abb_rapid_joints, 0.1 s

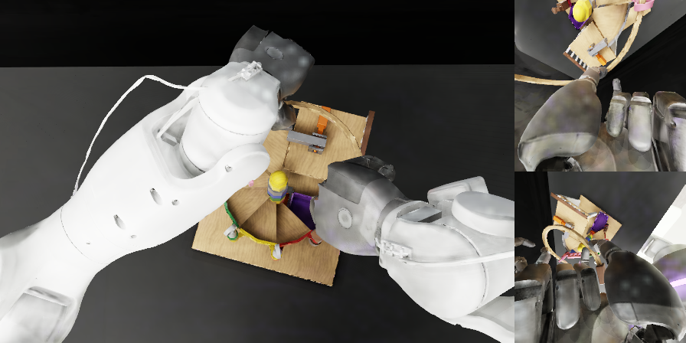R joints 131 -52 -25 128 -118 27 11, 367 -82 343, 36 -21 -91, -50 -87 0, 5, tips -43 -87 190, -41 -99 190, -26 -77 96, -8 -80 90, 10 -86 79. L joints 73 -23 33 93 -102 51 -39, 513 -5 300, 3 -9 -100, 100 -9 4, 23, tips -46 79 193, -44 109 193, -25 79 99, -6 81 93, 14 87 84. Camera 260 33 1030, 20 0 -98, 2 -100 0
T_ROB_R: MoveAbsJ [130.6,-52.0,-25.1,127.9,-117.7,27.1,10.5], vmax, fine, tool0;
T_ROB_R: g_MoveTo 5.3;
T_ROB_R: Set_thumb [-43.2,-87.2,190.4];
T_ROB_R: Set_index [-40.6,-98.5,190.5];
T_ROB_R: Set_middle [-26.4,-77.1,95.7];
T_ROB_R: Set_ring [-8.2,-80.0,90.3];
T_ROB_R: Set_little [10.0,-86.2,79.2];
T_ROB_L: MoveAbsJ [73.2,-22.8,32.9,92.5,-101.6,51.3,-39.5], vmax, fine, tool0;
T_ROB_L: g_MoveTo 22.5;
T_ROB_L: Set_thumb [-46.2,79.5,192.6];
T_ROB_L: Set_index [-44.3,109.4,192.6];
T_ROB_L: Set_middle [-24.8,79.5,98.5];
T_ROB_L: Set_ring [-5.6,81.1,93.1];
T_ROB_L: Set_little [13.8,86.8,83.6];

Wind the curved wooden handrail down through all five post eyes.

T_ROB_R: g_MoveTo 0.0;
T_ROB_R: Set_index [-40.6,-98.4,190.4];
T_ROB_R: Set_ring [-8.3,-80.1,90.2];
T_ROB_R: Set_little [9.9,-86.3,79.0];
T_ROB_L: MoveAbsJ [72.7,-22.8,36.1,93.1,-102.3,54.4,-39.0], vmax, fine, tool0;
T_ROB_L: g_MoveTo 25.0;
T_ROB_L: Set_middle [-24.8,79.4,98.6];
